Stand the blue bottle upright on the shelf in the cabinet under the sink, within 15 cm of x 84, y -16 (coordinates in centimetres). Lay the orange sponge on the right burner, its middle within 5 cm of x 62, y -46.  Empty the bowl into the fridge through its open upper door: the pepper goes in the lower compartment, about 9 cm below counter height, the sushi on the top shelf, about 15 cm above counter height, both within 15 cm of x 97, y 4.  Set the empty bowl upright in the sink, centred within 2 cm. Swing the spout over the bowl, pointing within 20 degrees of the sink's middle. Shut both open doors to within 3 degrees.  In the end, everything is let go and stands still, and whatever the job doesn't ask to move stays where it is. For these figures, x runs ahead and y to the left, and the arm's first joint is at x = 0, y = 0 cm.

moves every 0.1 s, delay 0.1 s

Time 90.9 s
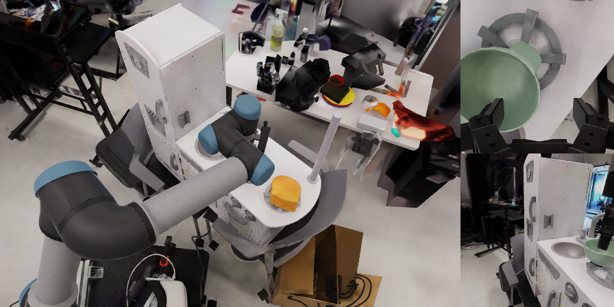C554 R503733410494599510474508404068

R499504500
R500503500
R500503500
R500502500
R499502500
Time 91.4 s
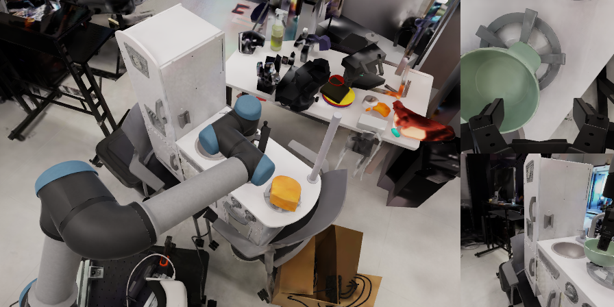C554 R503733410494599509474507404068

hold
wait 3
R500506501500500500476
R500512502500500500476
R500513502500500500478
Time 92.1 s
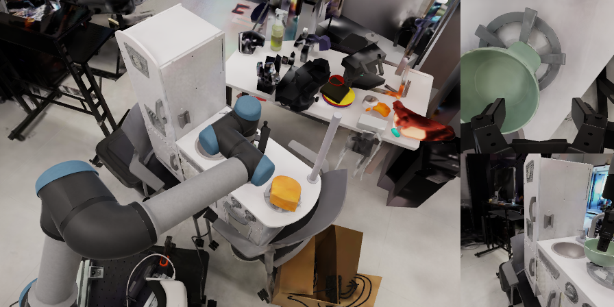C554 R503735410493599509474507404058

R499513502500500500479
R499513501500500500486
R498515501500500500487
R499513501
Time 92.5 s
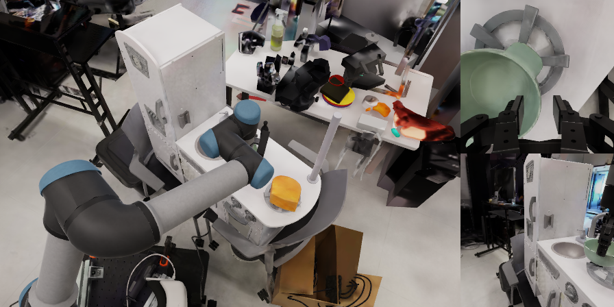C554 R503739411494599509474507404030

R499510501
R500506501
R499503500
R499501500500500500470
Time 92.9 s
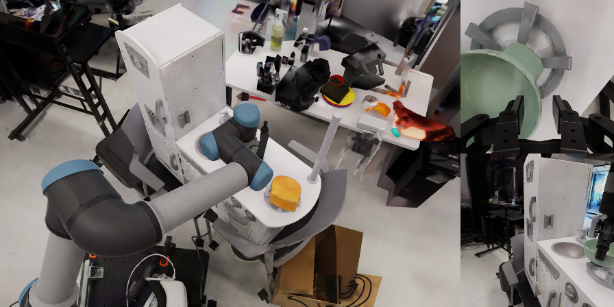C554 R503742411494599509475507404030

R499500500500500500470
R500499500500500500473
R500499500500500500488
R500500500500500500495
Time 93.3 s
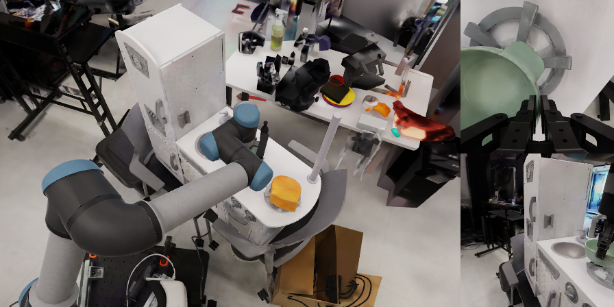C554 R503743411493599509475507404005

R500500500500500500495
R500500500500500500495
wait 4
R500494500
R500488500
R500484500
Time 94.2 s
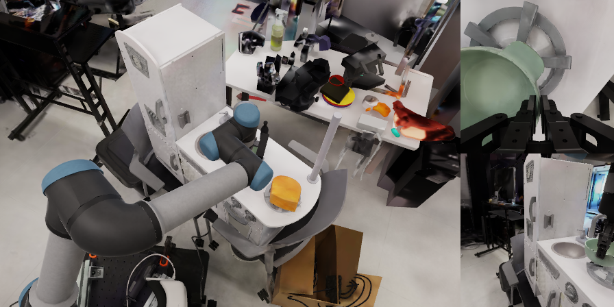C554 R503742411493599509475507404005

R500482500
R501481500
R501480501
R501487501
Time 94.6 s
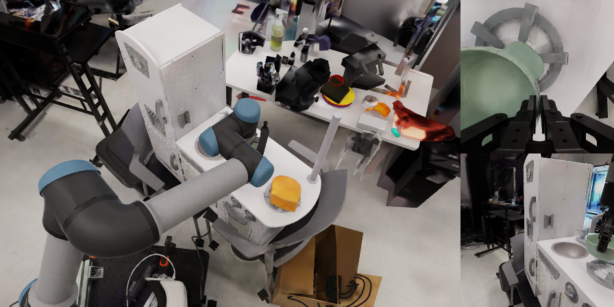C554 R503737411493599509475507404005

R501492501
R501496500
R501496500
R501496500
R501497500
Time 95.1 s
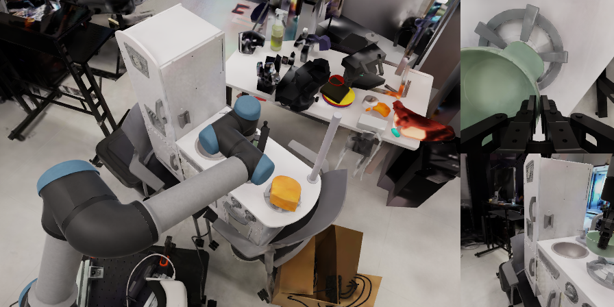C554 R503735411493599509475507404005

R501497500
hold
hold
hold
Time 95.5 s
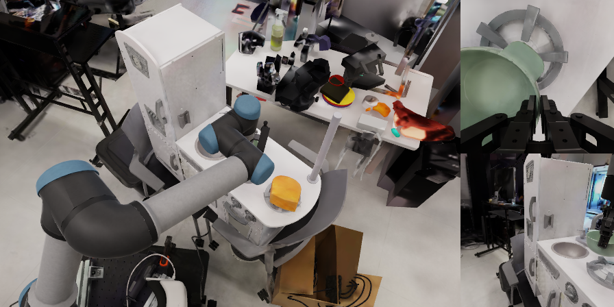C554 R503734411493599509475507404005

hold
R495503507500496500495
R481509525500484500495
R463518546500471500495
R449525559500462500495
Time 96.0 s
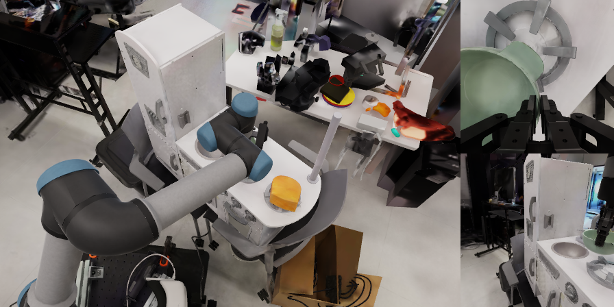C554 R501735414493599509480507402005

R447527556500464500495
R459521539500474501495
R479512518500488501495
R494506505499497501495
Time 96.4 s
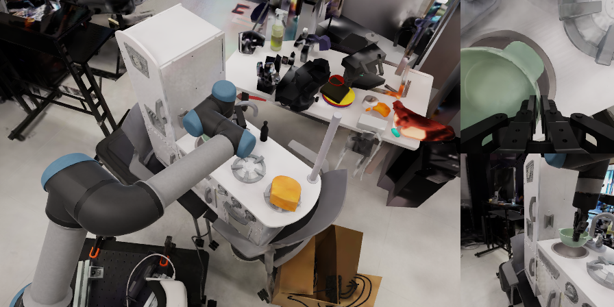C554 R483742433490599506525508403005

R499504501
R499504500
R498504500
R498504500
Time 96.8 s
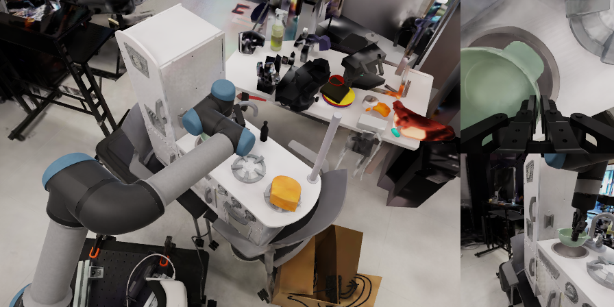C554 R482743434490599505526508404005

R499503500
R499502500
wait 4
R500507500
R500513500
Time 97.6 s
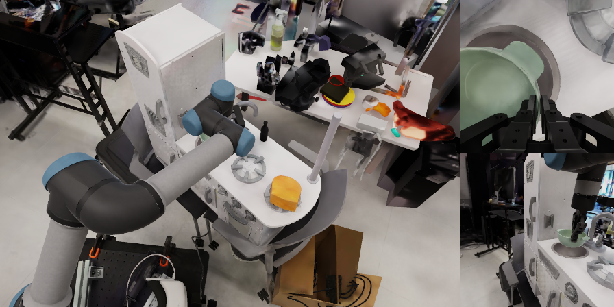C554 R482744434489599505526507404005

R500517500
R500514500
R500514500
R500515500
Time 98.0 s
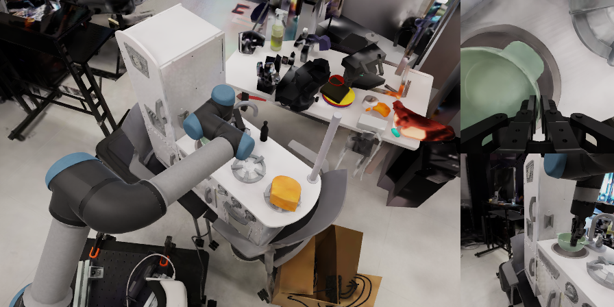C554 R482749434489599505526507404005

R500517500
R500514500
R500514500
R500514500
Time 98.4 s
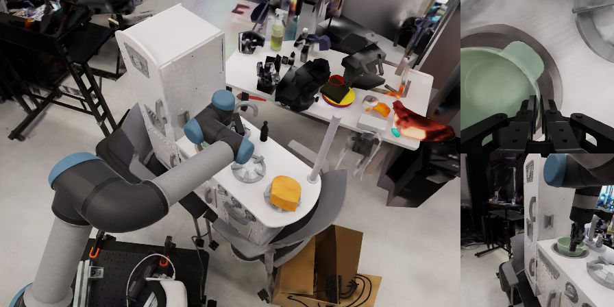C554 R482754434489599505526507404005

R500516500
R500514500
R500509500
R500504500
